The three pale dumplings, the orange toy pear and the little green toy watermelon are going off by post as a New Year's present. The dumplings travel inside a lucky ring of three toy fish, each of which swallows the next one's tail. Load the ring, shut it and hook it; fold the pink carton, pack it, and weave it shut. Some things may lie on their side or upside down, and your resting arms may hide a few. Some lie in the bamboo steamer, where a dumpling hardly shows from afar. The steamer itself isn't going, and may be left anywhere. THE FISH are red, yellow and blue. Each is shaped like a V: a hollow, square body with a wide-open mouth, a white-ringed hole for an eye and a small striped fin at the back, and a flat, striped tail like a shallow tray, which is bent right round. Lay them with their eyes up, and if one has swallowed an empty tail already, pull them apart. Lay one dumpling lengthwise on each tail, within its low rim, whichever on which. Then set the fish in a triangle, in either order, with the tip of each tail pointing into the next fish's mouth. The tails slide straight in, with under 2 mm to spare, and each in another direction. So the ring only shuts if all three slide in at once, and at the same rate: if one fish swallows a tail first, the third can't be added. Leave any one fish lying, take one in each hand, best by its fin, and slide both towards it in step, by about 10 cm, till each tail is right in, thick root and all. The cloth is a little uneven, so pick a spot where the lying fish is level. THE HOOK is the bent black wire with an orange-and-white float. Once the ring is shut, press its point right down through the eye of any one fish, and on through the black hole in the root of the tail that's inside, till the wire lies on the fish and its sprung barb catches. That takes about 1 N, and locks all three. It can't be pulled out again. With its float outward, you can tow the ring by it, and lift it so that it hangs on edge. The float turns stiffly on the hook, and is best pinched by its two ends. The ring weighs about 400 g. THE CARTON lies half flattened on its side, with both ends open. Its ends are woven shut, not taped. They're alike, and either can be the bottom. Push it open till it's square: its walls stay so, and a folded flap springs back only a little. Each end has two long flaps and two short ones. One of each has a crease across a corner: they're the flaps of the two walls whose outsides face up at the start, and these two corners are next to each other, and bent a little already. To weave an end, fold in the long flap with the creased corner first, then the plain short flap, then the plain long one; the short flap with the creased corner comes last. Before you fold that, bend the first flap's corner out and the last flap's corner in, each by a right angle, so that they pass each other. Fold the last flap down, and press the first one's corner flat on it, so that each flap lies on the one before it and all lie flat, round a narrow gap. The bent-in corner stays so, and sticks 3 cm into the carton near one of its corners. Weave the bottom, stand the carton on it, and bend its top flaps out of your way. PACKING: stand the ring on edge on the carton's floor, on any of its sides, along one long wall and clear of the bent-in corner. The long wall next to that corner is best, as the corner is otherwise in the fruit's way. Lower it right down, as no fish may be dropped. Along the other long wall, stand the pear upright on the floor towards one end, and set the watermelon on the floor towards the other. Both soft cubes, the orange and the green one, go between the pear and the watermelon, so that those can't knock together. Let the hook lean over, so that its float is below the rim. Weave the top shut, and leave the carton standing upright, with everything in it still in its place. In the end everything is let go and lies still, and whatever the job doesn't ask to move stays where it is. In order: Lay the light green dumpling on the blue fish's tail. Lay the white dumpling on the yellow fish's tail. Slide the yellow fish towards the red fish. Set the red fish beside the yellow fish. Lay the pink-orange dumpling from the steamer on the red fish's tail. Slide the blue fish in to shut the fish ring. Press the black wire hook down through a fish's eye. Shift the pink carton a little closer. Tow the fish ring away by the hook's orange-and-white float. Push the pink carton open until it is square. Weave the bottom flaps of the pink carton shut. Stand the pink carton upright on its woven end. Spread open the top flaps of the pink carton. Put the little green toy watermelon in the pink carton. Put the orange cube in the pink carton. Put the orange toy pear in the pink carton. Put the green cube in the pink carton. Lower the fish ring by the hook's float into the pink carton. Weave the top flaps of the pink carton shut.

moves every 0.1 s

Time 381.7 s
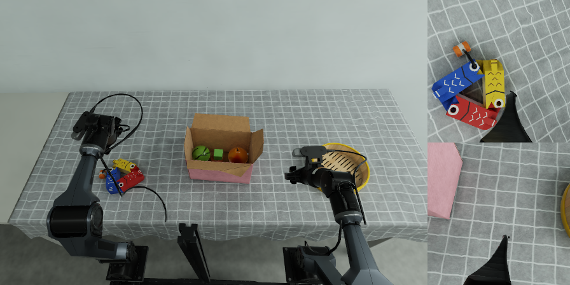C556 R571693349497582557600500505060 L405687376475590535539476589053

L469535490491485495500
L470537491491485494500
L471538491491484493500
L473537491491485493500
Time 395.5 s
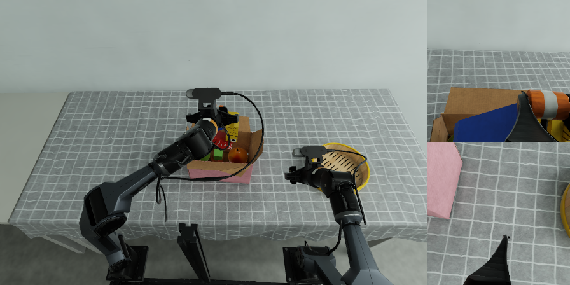C556 R571693349497582557600500505060 L503647378523550584597484483032

L500480497506503496490
L500479497506503496490
L499475497506503495490
L499471497507503494490
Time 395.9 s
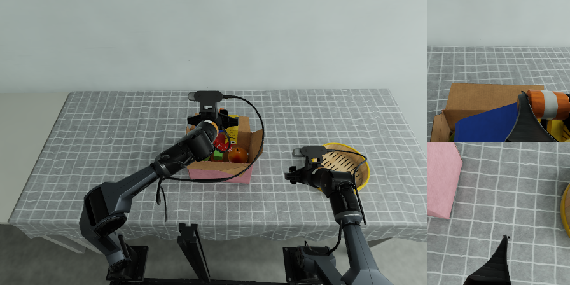C556 R571693349497582557600500505060 L503649378522551583598486483032

L499470497507502494490
L499470497507502494490
L498470497507502494490
L498470497507502494490
L499470497507502494490
L499470497507503494490
L499470497507503494490
L499470497507502494490
L498470497507502494490
L498470496507502494490
L498470497507502494490
L500500500500500500490
hold
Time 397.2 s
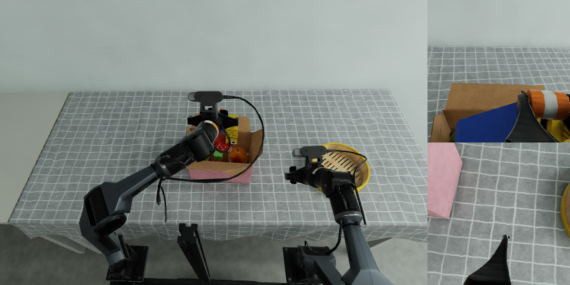C556 R571693349497582557600500505060 L503651378521552583598487483032

L500495500
L500488499502501497490
L500481499504501496490
L499479499505501496490
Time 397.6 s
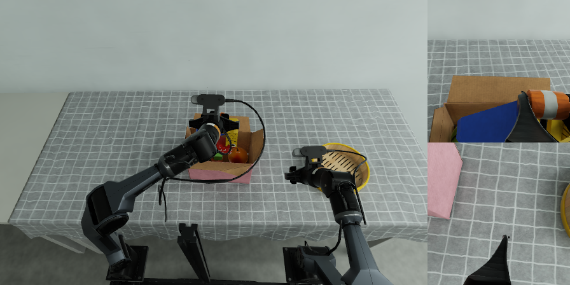C556 R571693349497582557600500505060 L504654378519554582598489484032

L499479499505501496490
L499479499505501496490
L499478499505501495490
L499478500505501495490
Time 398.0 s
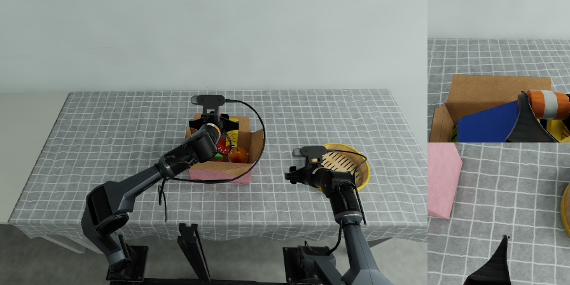C556 R571693349497582557600500505060 L504655378519555582598489484032

L499477500505501496490
L499477499505501496490
L499477499505501496490
L499476500505501496490
L499476500505502496490
L499476500505502496490
L500476499505502495490
L500476499505502495490
L503486496505501497490
L505496494504500498490
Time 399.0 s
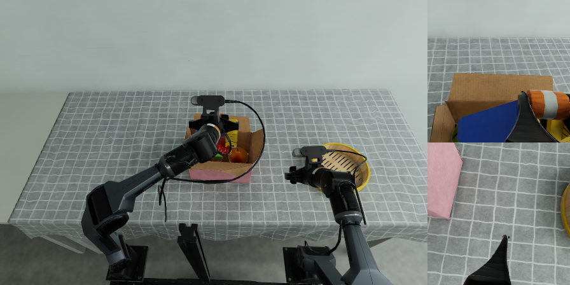C556 R571693349497582557600500505060 L503656378518555581598490485032

L506504492503500499490
L508507490502500499490
L510508489501501498490
L510508488500502497490
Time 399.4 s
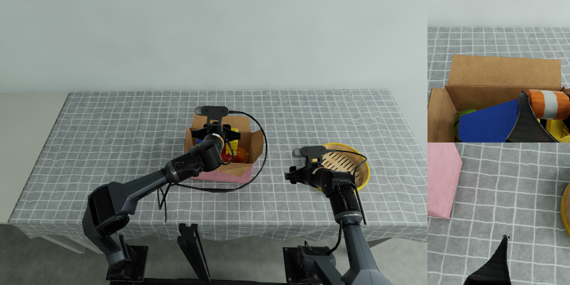C556 R571693349497582557600500505060 L504665375514559580599493488032

L510508488499502497490
L510508489499503496490
L511509491498504496490
L511511494497504496490
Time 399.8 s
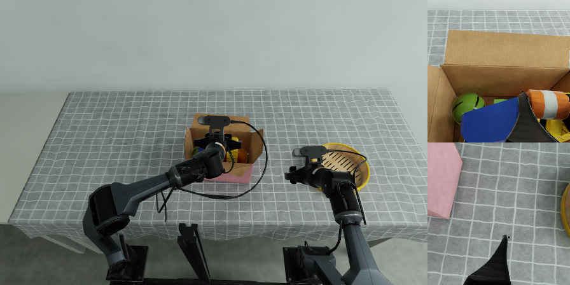C556 R571693349497582557600500505060 L505675372513564576599494488032

L511511495496504495490
L510511497495503495490
L508508499496503495490
L507504500498502496490
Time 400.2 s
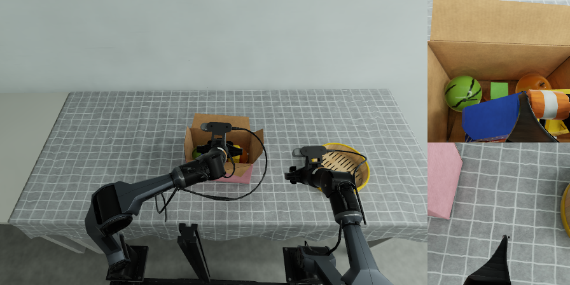C556 R571693349497582557600500505060 L506684370514570570599493487032

L507500501499503496490
L507498502499503496490
L507498502499503496490
L507498501499503496490
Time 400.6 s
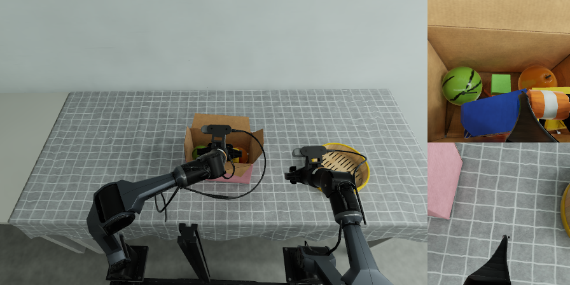C556 R571693349497582557600500505060 L506689370513574566599493488032

L507498501500503496490
L507496501501503496490
L507495501501503496490
L507497500500503497490
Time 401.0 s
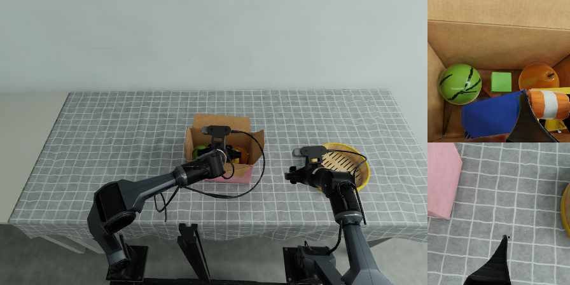C556 R571693349497582557600500505060 L506691371514574565599492488032

L506499500499503497490
L506501499499503497490
L507501499499503498490
L507498499500502498490
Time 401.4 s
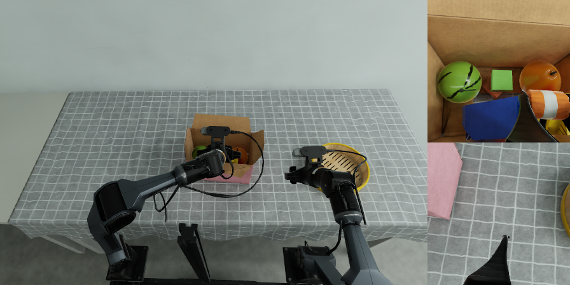C556 R571693349497582557600500505060 L506693371515576564599491487032

L507496499500502498490
L507495500501502497490
L507495499501502497490
L507495499501502497490
L507495500501502498490
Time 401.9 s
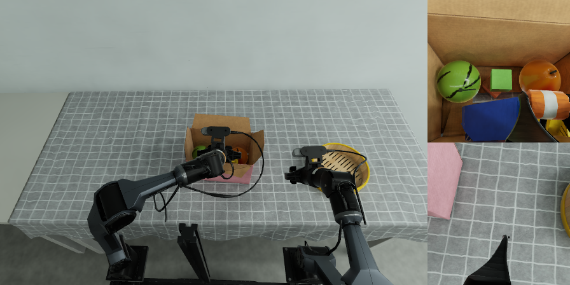C556 R571693349497582557600500505060 L506693371515576564599491487032

L506494500501502498490
L506494500501502498490
L506494500501502498490
L506495500501502498490
L506495499501502498490
L506494499501502498490
L506494500501502498490
L502495500501502498490
L497496500
L493497500500502498490
L490497500500502498490
L491498499500502498490
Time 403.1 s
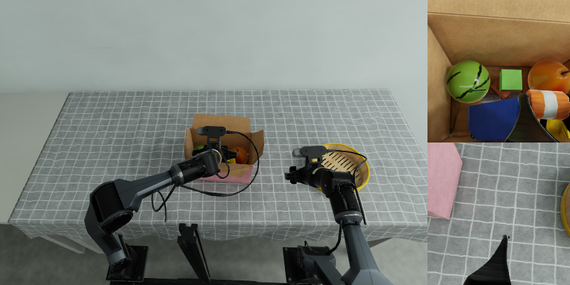C556 R571693349497582557600500505060 L502695372513576563599493488032

L492497498500503497490
L494497498501503496490
L495496498501503495490
L496495499501503495490
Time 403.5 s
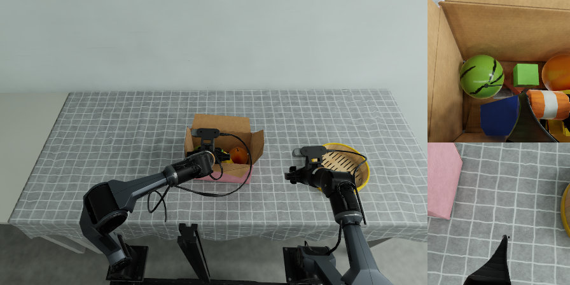C556 R571693349497582557600500505060 L496698371512578562599494488032

L497493500501503495490
L497490501502503494490
L497491501502502495490
L495492501502502496490
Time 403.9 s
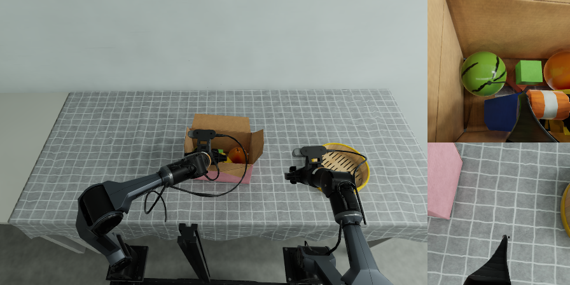C556 R571693349497582557600500505060 L495699371516578561599490487032

L495492501501502497490
L495493501501501497490
L494495500
L495495500
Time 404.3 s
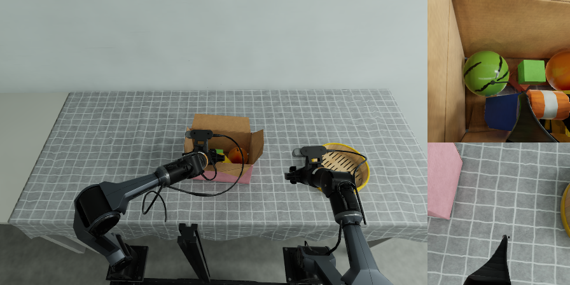C556 R571693349497582557600500505060 L493700371518578560598488486032

L496493500
L497493501
L497493501
L498493501
L498493500
L498493500
L498493500
L498493500
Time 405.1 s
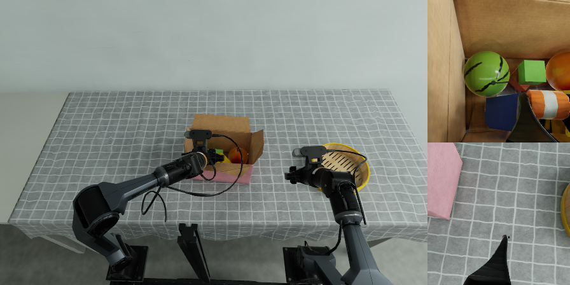C556 R571693349497582557600500505060 L493700371518577560598488486032

L498493500
L498494501
L499495501
L499496500
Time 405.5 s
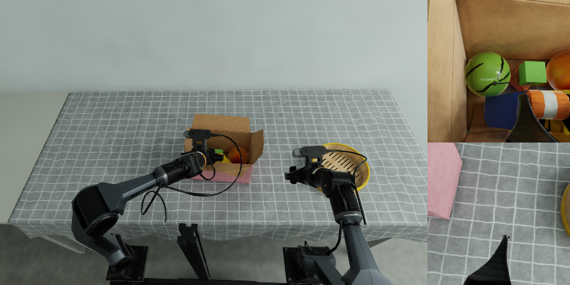C556 R571693349497582557600500505060 L492699371518577561598488486032

L500496500
L500496500
L500496500
L500496500
L500496500
L501497500
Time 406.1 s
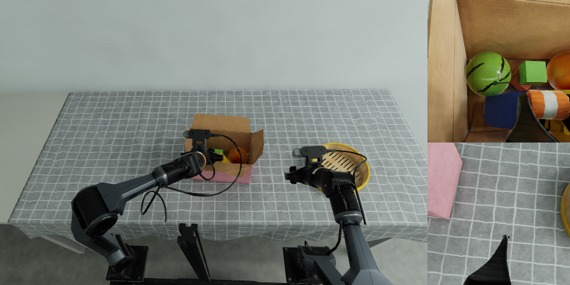C556 R571693349497582557600500505060 L492699371518577561598488486032

L501497500
L501498501
L501498501
L501498501500501499514
L501498500500501499512
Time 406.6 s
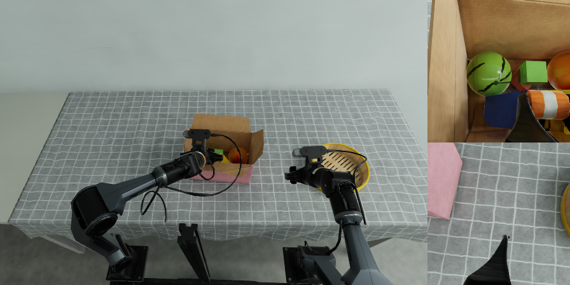C556 R571693349497582557600500505060 L492699371518577561598488486037

L502497500500501499510
L504499500
L504501500
L504501500
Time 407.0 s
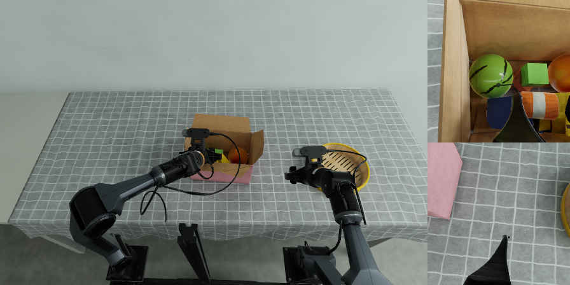C556 R571693349497582557600500505060 L491698372518577561598488486042

L505501499
L505501499
L500500500
L495499500
L495489500
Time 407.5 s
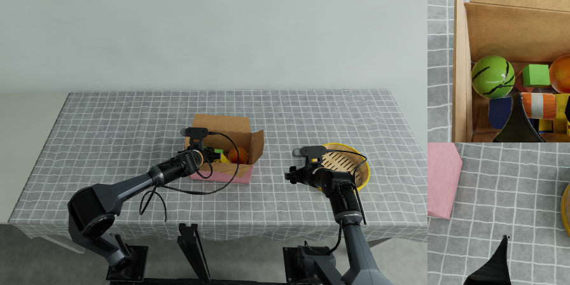C556 R571693349497582557600500505060 L490697372519577561598488486042

L498480499
L502472499
L505465499
L506464499
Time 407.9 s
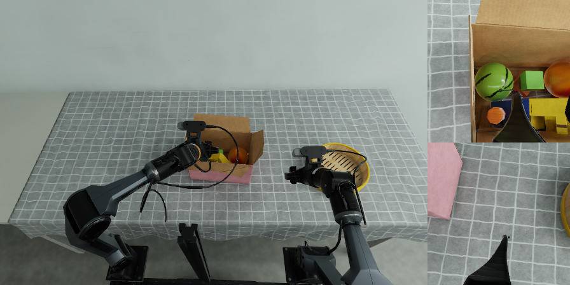C556 R571693349497582557600500505060 L489688373519577561598488486042

L506464499
L506477498
L506489498
L506498498
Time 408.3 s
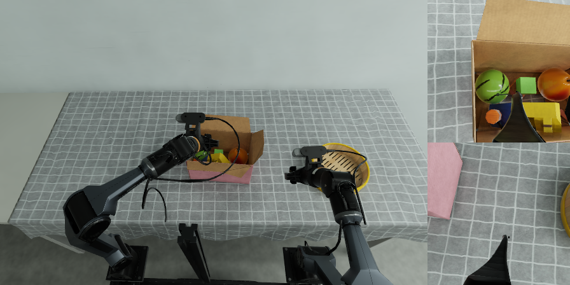C556 R571693349497582557600500505060 L489680373518577561598488486042

L507500498
L507500498
L507500499
L507500499
L507500499
L507500499
L507500499
L507501499
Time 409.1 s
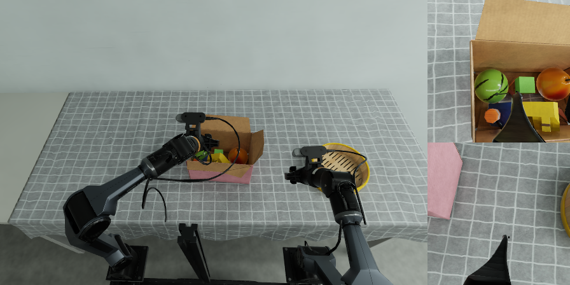C556 R571693349497582557600500505060 L489680372519577561598487486042

L505501499
L504502500
L503502500
L503503500
L502503500
L502503500
L502503500
L502503500
L502503500
L502503500
L502503501
L501503501
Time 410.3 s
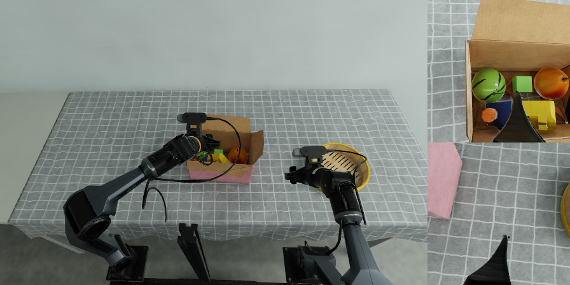C556 R571693349497582557600500505060 L490680372519577561598487485042

L501502501
hold
hold
hold
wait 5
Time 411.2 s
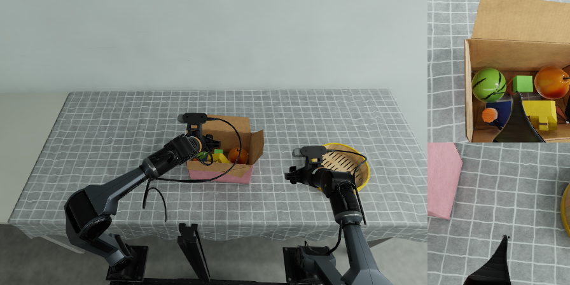C556 R571693349497582557600500505060 L490680372519577560598487485042

R503499504500498500460 L514494499501502500460
R506498509500496500460 L528488498502505501460
R508496513500494500460 L538484497502507502471
R505495513501495501473 L528488498501505503491
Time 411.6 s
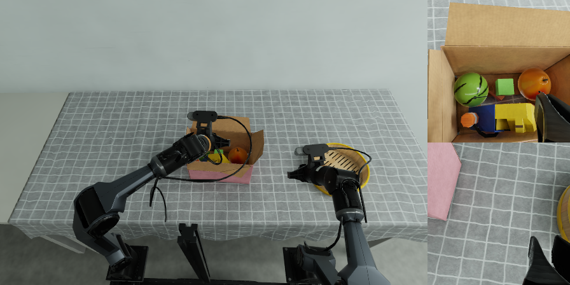C556 R573692351496581558600499509007 L500677371523576560597486480000

R505495516500494501487 L527489497502505503500
R506494519500493501500 L529489496503506503500
R507492523500492501500 L536487494504507502500
R505494518500493501500 L527490496503506502500
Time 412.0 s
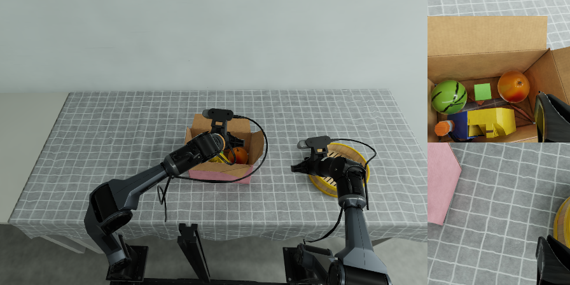C556 R575691357491582557599500515000 L511673370528575560595487473000

R502494522500492501500 L527491495503506502500
R501493528499490501500 L530491494504507502500
R501491534499489500500 L537490491505508501500
R501493526500491501500 L528493493504507502500
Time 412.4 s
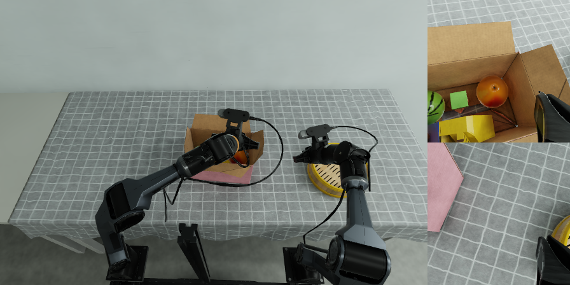C556 R576689366486582556597500525000 L523670367533572560593487465000

R497493526500491501500 L528496492504507503500
R493493529500490501500 L531498492504508504500
R491492534499489501500 L537499490504510504500
R491494526499492501500 L528500491503508504500
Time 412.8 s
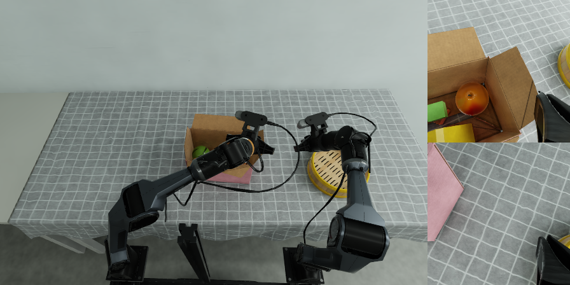C556 R576687375481582554594500534000 L535670364538571560589490456000

R493497514499495501500 L525509491503510504500
R495499505499497501500 L525517490503511505500
R496499501 L528521489503513505500
R496499501 L524519490502511504500
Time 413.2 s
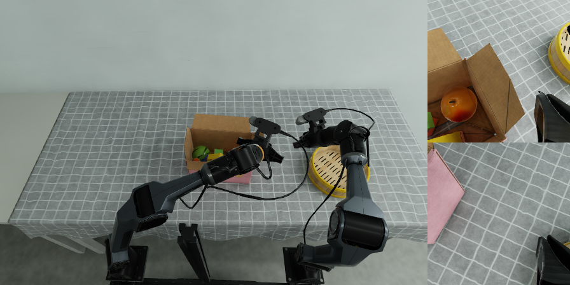C556 R576686377479582553593500537000 L543675360541571557584495446000

R496499501 L514520493501509504500
R497499501 L505519496500507504500
R497499501 L501519498500507504500
R497499501 L500517499500506503500
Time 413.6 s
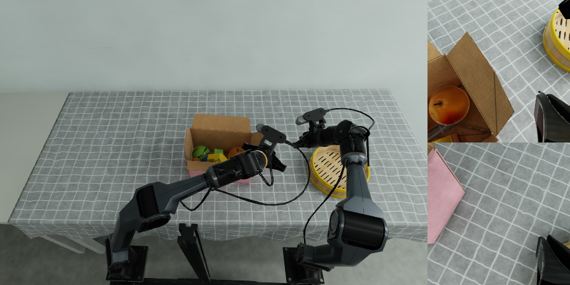C556 R575686377479582553593500537000 L546682358542573553579499439000

R497499501 L498512501500504502500
R497499501 L497507502501503501500
R497500500 L496504502501503501500
R498500500 L496504501501503501500
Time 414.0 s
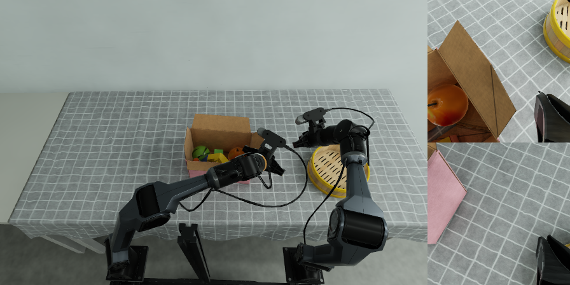C556 R575686378478582553593501537000 L546687358542575551577501436000

L496503501501503501500
L496502501
L496499502
L496496502
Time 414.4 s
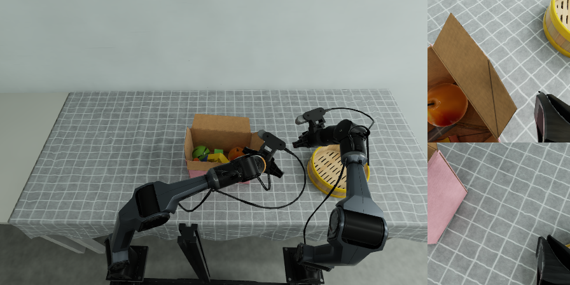C556 R575686378478582552593501538000 L546690358542575550575502434000

L496494502
L496494502
L496494502
L496494502
L496494502
L496494502
L497495502
L498497502
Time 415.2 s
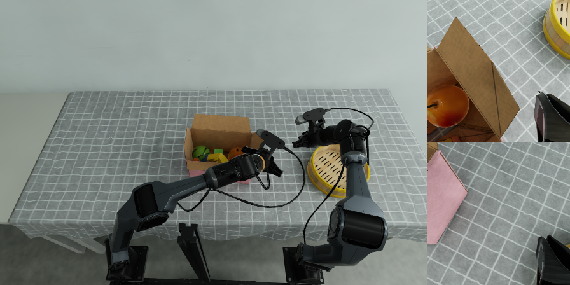C556 R575686378478582552593501538000 L545688358543575551575501434000

L499499501
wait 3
L493498502
L487496504
L484494504
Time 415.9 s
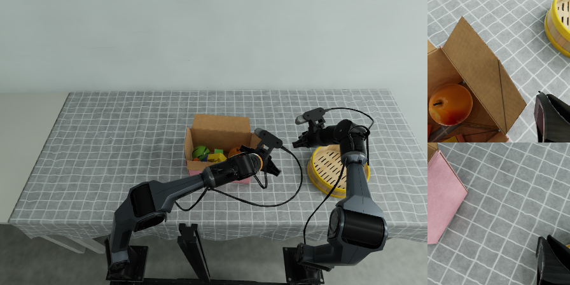C556 R575686378478582552593501538000 L543688359543575551575502434000

L483493504
L484494504
L484495504
L483498504
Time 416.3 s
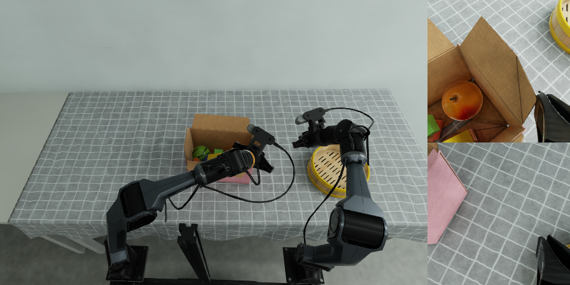C556 R575686378478582552593501538000 L537685360544574551575501434000

L483499505
L483502507
L484504508
L486507509
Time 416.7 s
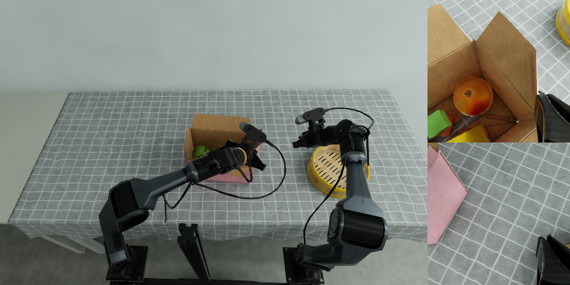C556 R575686378478582552593501538000 L532685362544574551575501434000

L487508510
L490511510
L492513511
L496510507
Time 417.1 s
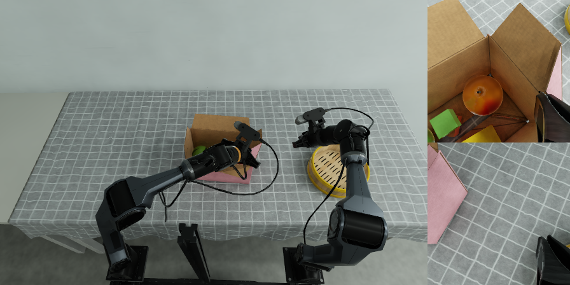C556 R575686378478582552593501538000 L528688366543574551575501434000

L498506504
L500502501
L501502500
L495496487500501502500
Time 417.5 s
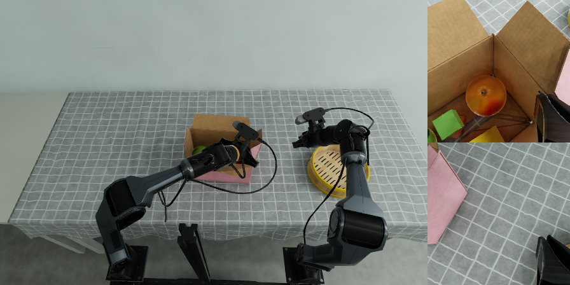C556 R575686378478582552593501538000 L528689367543574551575501434000

L489490475501502504500
L486486467502502505500
L480487463503502506500
L476492464504501507500
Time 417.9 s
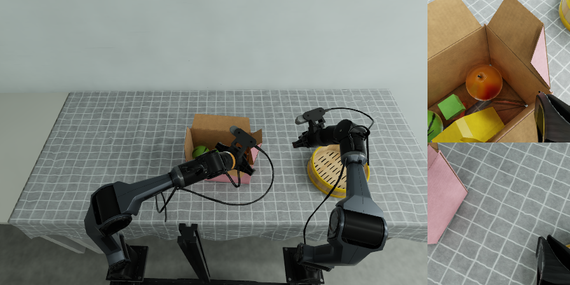C556 R575686378478582552593501538000 L523684357543574551572506431000

L474496466504501508500
L471502469504501509500
L468507471505502510500
L467510473505502510500
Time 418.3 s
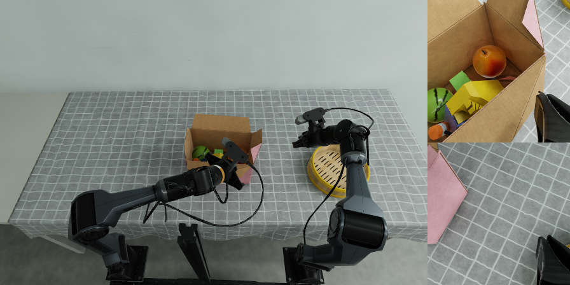C556 R575686378478582552593501538000 L513684347538575554569516429000

L466514476506502510500
L466516478506502510500
L467516481506501510500
L477511488504500507500
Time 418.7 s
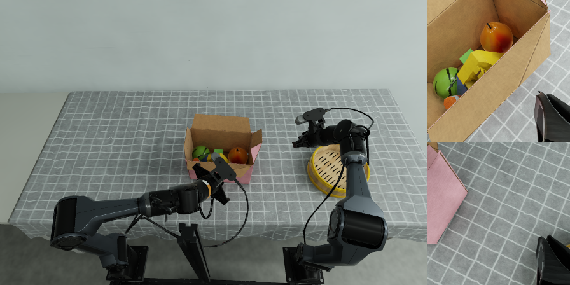C556 R575686378478582552593501538000 L503688340533575557564527428000

L483512497504500505500
L487514502503500504500
L489516504503500504500
L492514504502500503500
